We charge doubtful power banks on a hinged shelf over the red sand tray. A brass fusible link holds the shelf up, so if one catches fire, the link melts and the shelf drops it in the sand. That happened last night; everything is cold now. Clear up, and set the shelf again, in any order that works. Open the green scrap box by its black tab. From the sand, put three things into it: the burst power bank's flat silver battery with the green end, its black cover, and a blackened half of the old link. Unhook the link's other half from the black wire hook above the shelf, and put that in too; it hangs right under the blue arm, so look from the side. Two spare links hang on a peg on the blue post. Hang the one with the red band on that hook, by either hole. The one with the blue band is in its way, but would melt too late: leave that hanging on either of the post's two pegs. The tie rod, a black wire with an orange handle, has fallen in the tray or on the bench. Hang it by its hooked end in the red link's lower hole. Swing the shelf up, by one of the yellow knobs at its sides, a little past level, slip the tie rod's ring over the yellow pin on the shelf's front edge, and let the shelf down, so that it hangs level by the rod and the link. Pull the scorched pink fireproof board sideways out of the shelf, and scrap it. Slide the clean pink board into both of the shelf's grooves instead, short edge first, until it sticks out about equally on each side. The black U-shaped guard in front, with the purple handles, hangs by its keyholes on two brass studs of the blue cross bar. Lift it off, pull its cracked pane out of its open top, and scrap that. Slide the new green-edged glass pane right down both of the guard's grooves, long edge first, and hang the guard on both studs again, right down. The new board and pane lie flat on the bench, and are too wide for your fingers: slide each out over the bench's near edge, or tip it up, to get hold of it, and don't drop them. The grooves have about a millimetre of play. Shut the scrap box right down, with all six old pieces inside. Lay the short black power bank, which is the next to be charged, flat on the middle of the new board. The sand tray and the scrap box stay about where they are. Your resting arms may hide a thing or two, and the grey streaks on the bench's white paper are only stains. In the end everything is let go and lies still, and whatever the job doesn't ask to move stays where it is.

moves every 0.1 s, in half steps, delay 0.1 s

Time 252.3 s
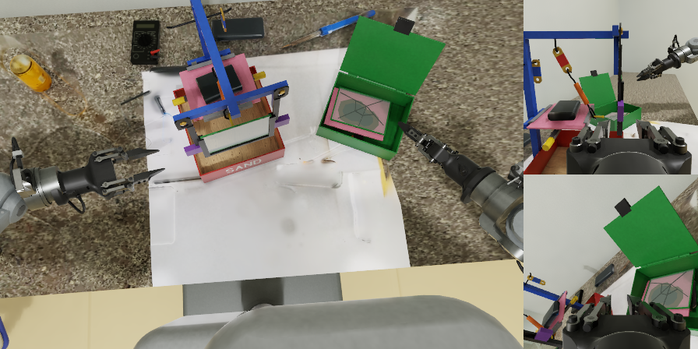C576 R572706332445540573565575508025e635647191 L450699307593516533533499406039e362631215

R515482562513480477500
R512482552510484483505
R510482554510484483505
R511486560511480477500 Le501508492
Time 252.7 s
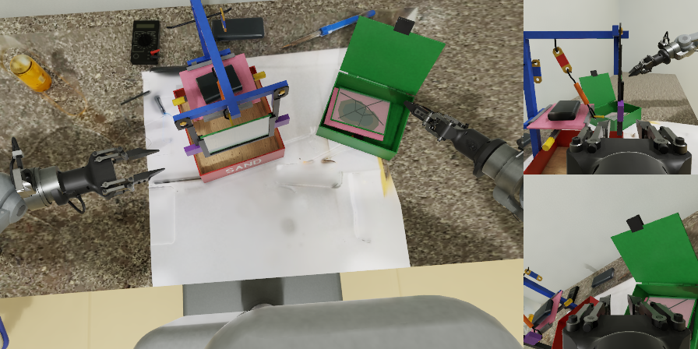C576 R574704341442542570572566521029e639644203 L450699307593516533533499406039e362631215

R510486552508484483500e516468566 Le501508492
R508484553510484483500e514466568
R513490560511480477500
R510490548508486483500
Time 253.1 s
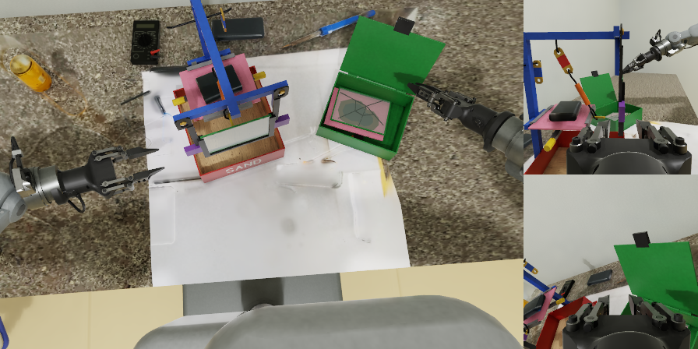C576 R577701352440546565577553534030e642639215 L450699308593516533534499406039e362632214

R508486551508484483500
R511486560511478477500
R510486552510486483500
R507484555510484483500
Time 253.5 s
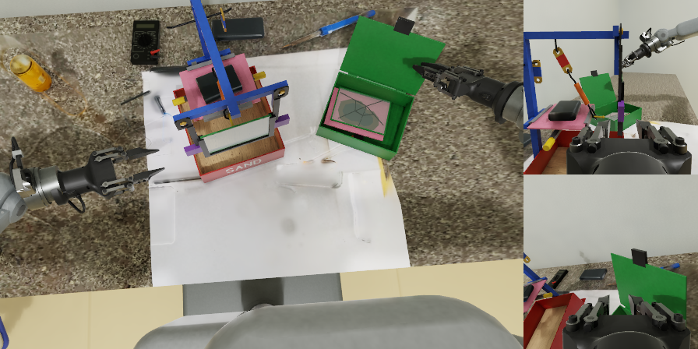C576 R580699361439549562579541545030e642634228 L450699307593516533533499406039e362632214

R509490556511480479500
R508490549510486483500
R503496541508486485500
R504504537508484483500
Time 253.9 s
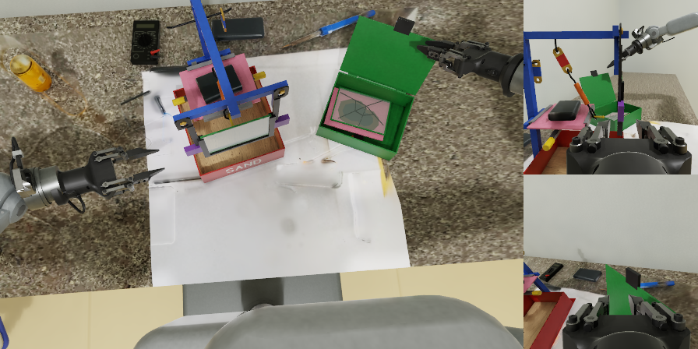C576 R582697369438552559577531555030e641629238 L450699307593516533533499406039e362632214

R503504539508486483500
R499506524503490490500
R500508518503490490500
R502508516503490490500
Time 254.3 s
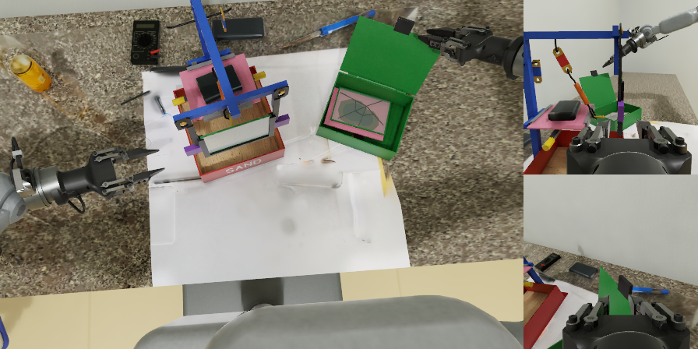C576 R583697375438554556575521563030e639626246 L450699307593516533533499406039e362632214

R500508516503492492500
R498506514503494492500
R499508510503494492500
R497504510503494494500
